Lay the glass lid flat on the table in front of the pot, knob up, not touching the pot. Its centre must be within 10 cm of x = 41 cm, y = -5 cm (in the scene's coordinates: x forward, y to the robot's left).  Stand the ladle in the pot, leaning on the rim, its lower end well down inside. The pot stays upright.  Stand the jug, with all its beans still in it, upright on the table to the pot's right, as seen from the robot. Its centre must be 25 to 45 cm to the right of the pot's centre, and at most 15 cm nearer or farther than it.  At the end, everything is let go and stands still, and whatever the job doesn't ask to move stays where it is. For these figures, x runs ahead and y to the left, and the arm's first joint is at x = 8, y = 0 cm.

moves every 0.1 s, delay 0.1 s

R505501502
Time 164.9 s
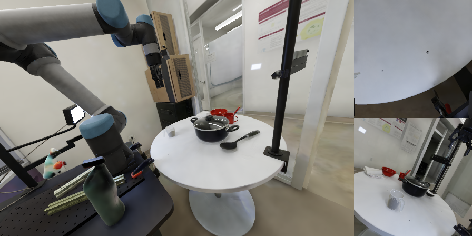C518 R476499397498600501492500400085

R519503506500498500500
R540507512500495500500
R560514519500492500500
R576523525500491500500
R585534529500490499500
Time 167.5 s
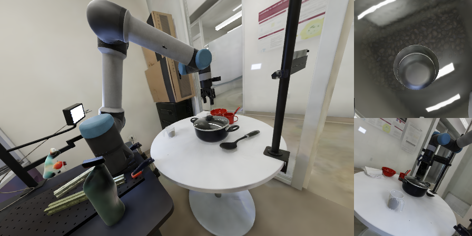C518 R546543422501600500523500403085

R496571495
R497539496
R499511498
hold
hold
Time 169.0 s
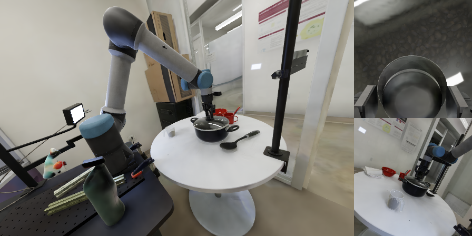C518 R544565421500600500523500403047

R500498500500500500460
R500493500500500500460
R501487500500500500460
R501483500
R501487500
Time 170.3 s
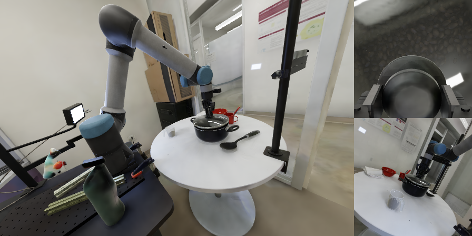C518 R544561421500600500523500403042

R452489465
R438490458
R428493455
R421497455500499500490
R419503459
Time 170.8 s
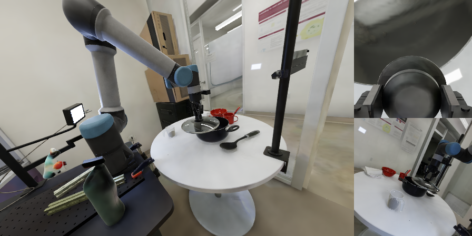C518 R519557404500600500523500403042

R422507464
R431510471
R446510479
R465509487
R484505494
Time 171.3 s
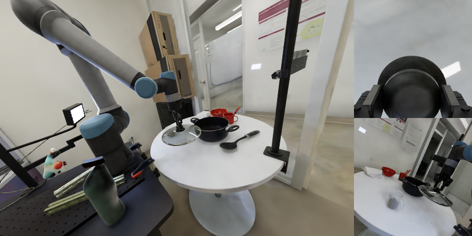C518 R490560391500600500524500403042

R496502498
hold
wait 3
R500505499
R502517498
R503533497
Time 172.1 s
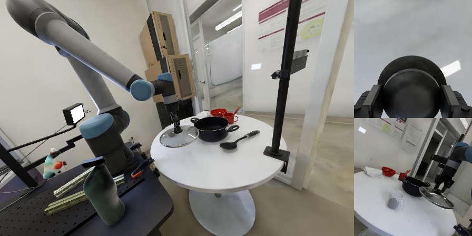C518 R486561390500600500524500403042

R502547495
R498554494
R493554493
R489548493
R488538494500501500490
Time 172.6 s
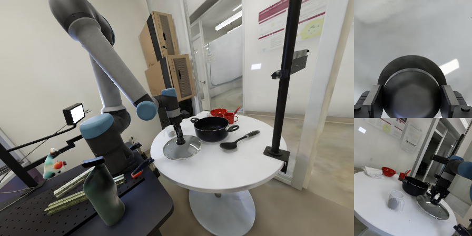C518 R486582387500600500524500403042

R491525496
R495512498
R498503499
R498501499
hold
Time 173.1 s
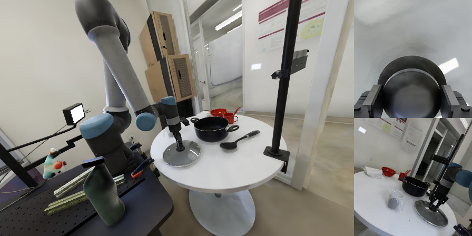C518 R484590386501600500523500403042

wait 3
R499500500500500501515
R499499500500500500515
R500493500500500500515
R501487500500500500509
R501484501
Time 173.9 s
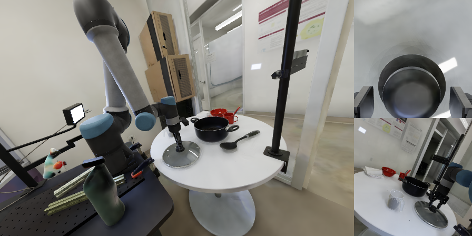C518 R483589386500600500523500403057

R501490501
R501496501
hold
hold
R508497501
R528491504501498498500
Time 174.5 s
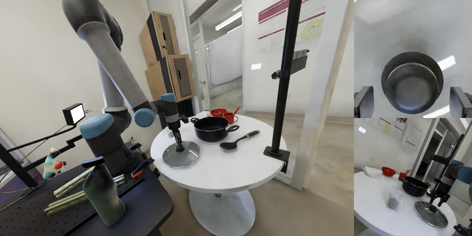C518 R483586386500600500523500403057

R556481509501496496500
R581469513502494495500
R594456516502493495500
R597445518502492494500
R591438518502492494500
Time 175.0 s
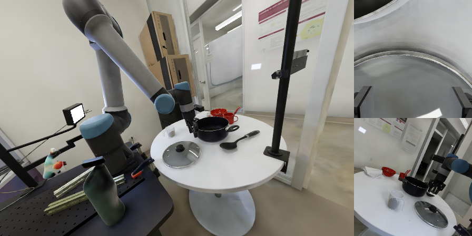C518 R513573390506600502530500405057

R579438517502493494500
R560447514502495496500
R537465510501496497500
R515484505
R503497502
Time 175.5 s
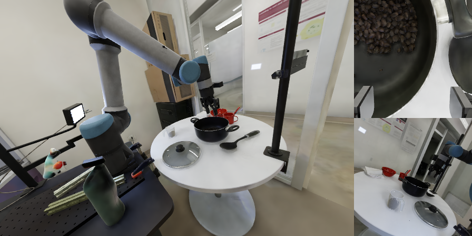C518 R542550396513599505538500408057

hold
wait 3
R507502501
R527509502
R555521502
R579537501
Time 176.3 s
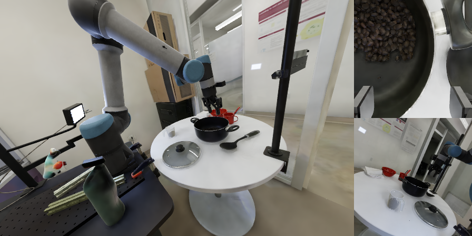C518 R548552396513599505539500408057

R592551499
R594564497
R588572496
R575573495500499501500
R556563495
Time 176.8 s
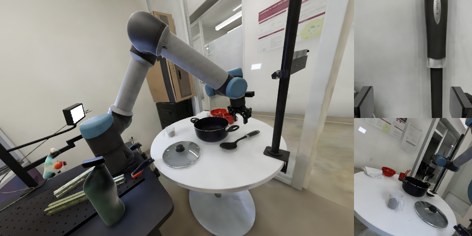C518 R587577396513599505539500408057

R534543495
R514521496
R504506497
R500501498
hold
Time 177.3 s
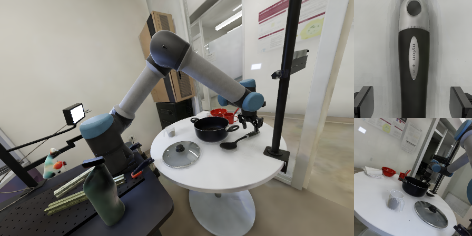C518 R599591395512599506540500408057

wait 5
R502510501
R505528502
R506536503
R504524502
R501507502
hold
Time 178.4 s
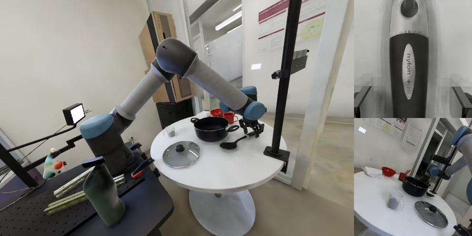C518 R600600395512599506540500408057

R501499502
R501499502
hold
hold
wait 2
R500500500500500500460
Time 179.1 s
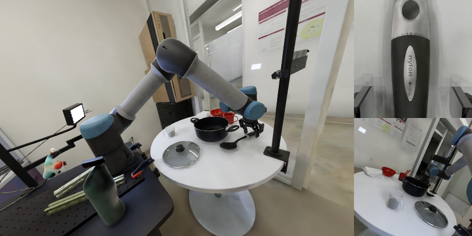C518 R601600395512599506540500408057

R500500500500500500460
R500500500500500500460
R500500500500500500460
R500500500500500500475
R500500500500500500475
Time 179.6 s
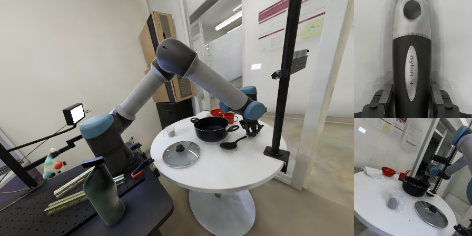C518 R601600395512599506540500408025

R498480489502499497475
R491437464505499490490
R481399442507498484490
R479404445506498485490
R487446470503499491490
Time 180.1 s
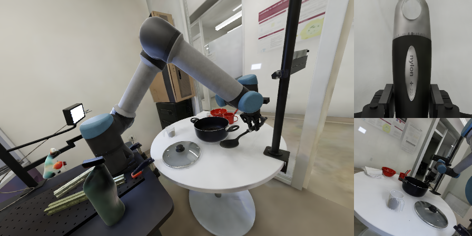C518 R597583385521597510541501409025

R497483491501500497490
R501497498
R500498498
R500498498
R500498499
R501498499
R501498499
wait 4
R500490512500500497490
R498466544502502489490
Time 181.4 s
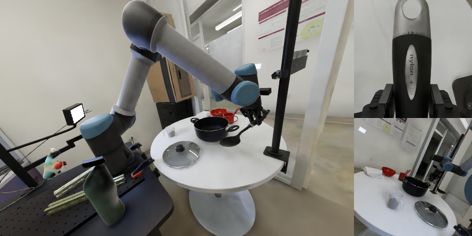C518 R594570378529595513542500409025

R492436582506503480490
R480415607511504474490
R471415603513503476490
R472437575511502483490
R484470537505500492490
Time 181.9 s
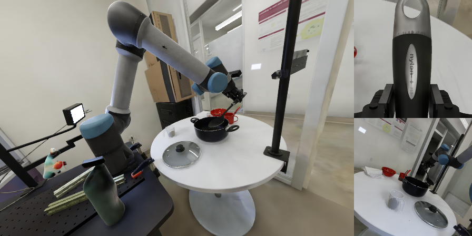C518 R588540414557579522537499407025

R494493511
R499502501
R499502501
R499502501
R499502501
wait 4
R499511505
R495537517
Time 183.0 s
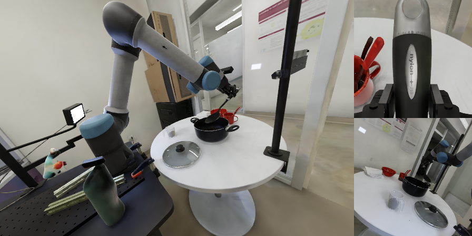C518 R585536419560576524538500407025

R487569531500499500490
R478589539500498500490
R473586537500497501490
R477562526
R488531512
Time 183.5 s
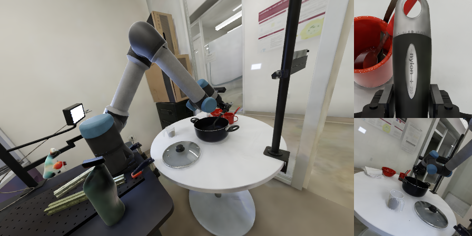C518 R578565433559576526540500408025

R497509503
hold
hold
hold
R500500500500500500525
R500500500500500500525
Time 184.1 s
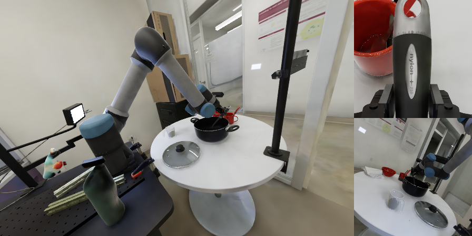C518 R576570435559576526540500408025

R500500500500500500525
R500500500500500500516
hold
hold
hold
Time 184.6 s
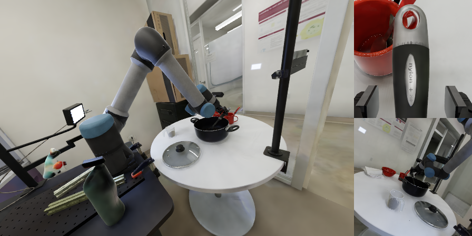C518 R576570435559576526540500408050

R487494497499500503500
R455482490497499511500
R422471483494498517500
R423472483494498516500
R456484490497499508500
R488494497
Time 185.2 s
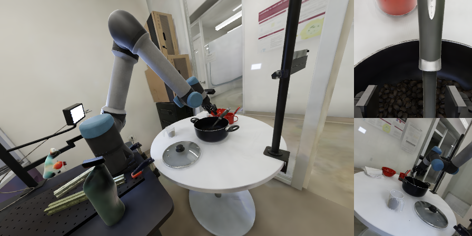C518 R553563430544587522542502409050

hold
hold
hold
R483503508500499503500
R438512527499497512500
R378523544497494522500
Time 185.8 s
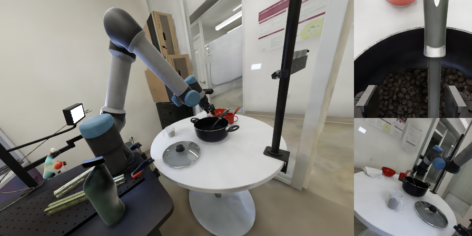C518 R550563430542588522542503409050

R401517534497495518500
R380518526494494520500
R365518513491495522500
R379516510492495519500
R403511498492496515500
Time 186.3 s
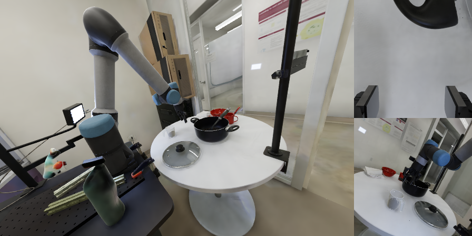C518 R498572444510598517547510412050

R435507494494497510500
R445505495495498508500
R486500499
hold
hold
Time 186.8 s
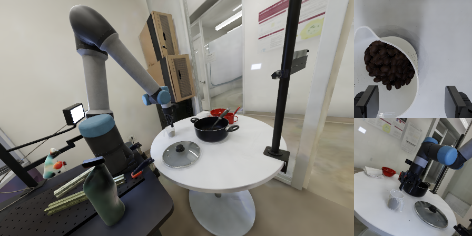C518 R470575443495599509549510413050

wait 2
R501511500
R502531500
R502540499
R501527499
R500510498
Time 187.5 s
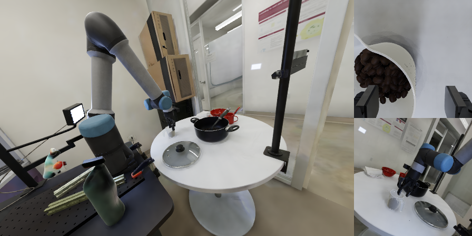C518 R470584443495599509549510413050

R500502499
R500501499
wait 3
R500501499500500500460
R500500499500500500460
R500500500500500500460
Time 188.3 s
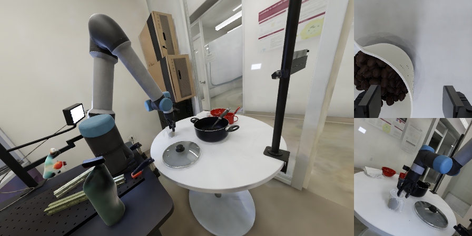C518 R470585443495599509549510413047

R500500500500500500468
R500500500500500500482
R500500500500500500494
hold
hold
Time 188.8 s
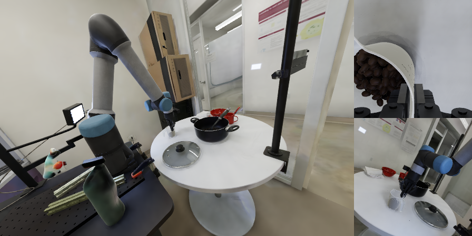C518 R470585443495599509549510413004

R507495496500502500500
R525481486500508500496
R550462469500516500496
R569443450500524499496
R576430432500529499496
R570423418501531499496
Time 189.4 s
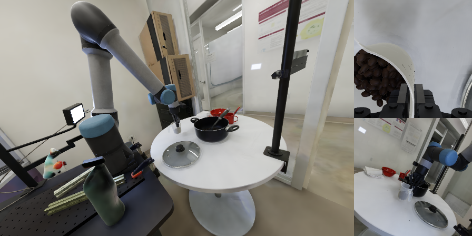C518 R487572430496600509530510405004

R557423412501530499496
R539430416500528499496
R524443431500523499496
R512463455500515500496
R505482479500506499496
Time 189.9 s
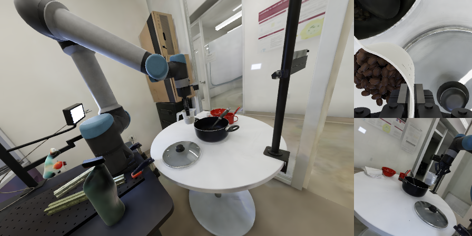C518 R507542395501599510488510401004

R502494495
R501498500
R501498500
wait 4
R507501498500502500496
R522507490500506500496
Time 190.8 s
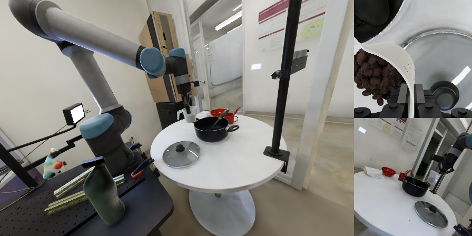C518 R508539392502599510485510402004

R545517479500511500496
R565528465500517500496
R579540452500521500496
R583551440500524501496
R581561430500525501496
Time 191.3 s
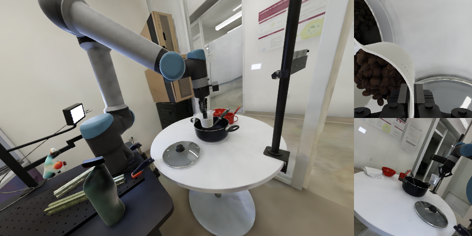C518 R532550378504599509464510407004

R573568425500525501496
R562570425500524500496
R548567433500520500496
R533555446500516500496
R518538464501510501496
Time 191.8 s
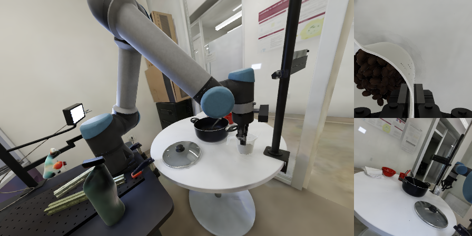C518 R561578347507599507434510426004

R506518483501505501496
R501507495
R499502500
R499502500
R499502500
R499502500
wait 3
R499501500500500500540
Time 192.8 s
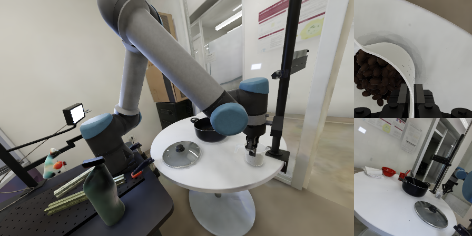C518 R564585341507599507429510430004

R499500500500500500540
R499500500500500500540
R500500500500500500532
R500500500500500500520
R500499500500500500508
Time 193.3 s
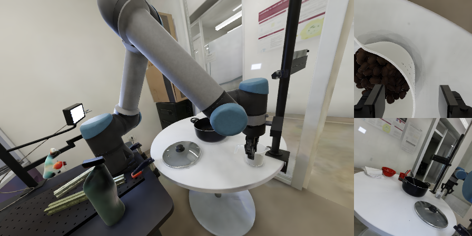C518 R564585341507599508429510430045

R500499500
R500499500
R501482498
R501445495
R498410493
R496412495
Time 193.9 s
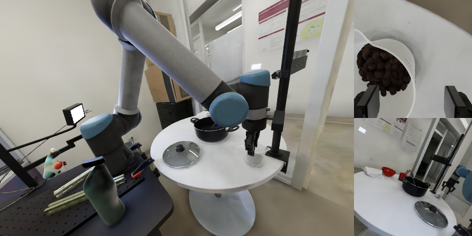C518 R564575340506599508429510430049

R496450498
R499484500
R501498499
hold
hold
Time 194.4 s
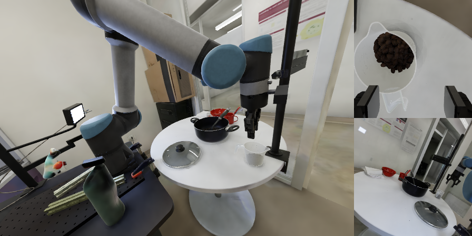C518 R562558339507599508429510430049

hold
hold
hold
hold
hold
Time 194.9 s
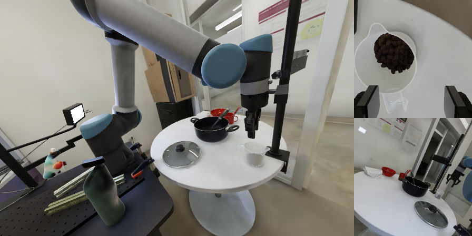C518 R563557339507599508429510430049

hold
hold
hold
hold
hold
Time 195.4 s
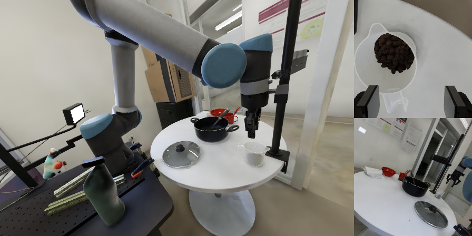C518 R563557339507599508429510430049

done
